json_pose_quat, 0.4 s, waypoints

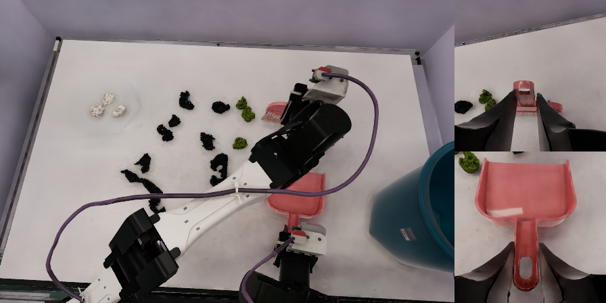R 207 -147 81, 90 -16 -40, -16 -99 4, 25. L 485 -151 192, 95 -16 -26, -18 -98 -8, 21. Camera 147 2 763, 34 1 -94, 4 -100 1
{"right": {"position": [0.207, -0.147, 0.081], "rotation": [0.061, 0.835, -0.053, 0.545], "gripper": 0.025}, "left": {"position": [0.485, -0.151, 0.192], "rotation": [0.025, 0.788, -0.096, 0.608], "gripper": 0.021}}

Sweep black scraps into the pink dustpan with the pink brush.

{"right": {"position": [0.209, -0.131, 0.071], "rotation": [0.037, 0.848, -0.058, 0.525], "gripper": 0.000}, "left": {"position": [0.499, -0.169, 0.217], "rotation": [0.048, 0.743, -0.053, 0.665], "gripper": 0.000}}
